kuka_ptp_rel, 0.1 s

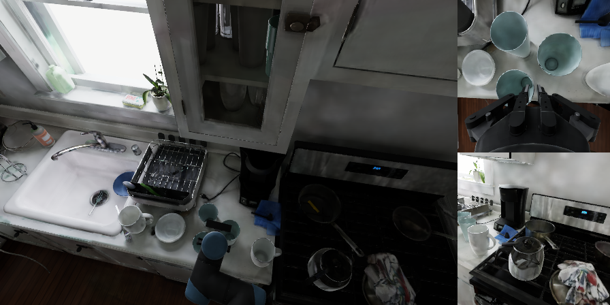R joints -188 -109 129 -124 -81 -6, 405 117 140, 24 12 -96, 0 -99 -13, 17. Camera 148 5 1131, 59 12 -80, 20 -98 0

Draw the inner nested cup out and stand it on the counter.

PTP_REL {A1 -0.18, A2 -0.54, A3 -0.42, A4 1.00, A5 0.04, A6 -0.18}
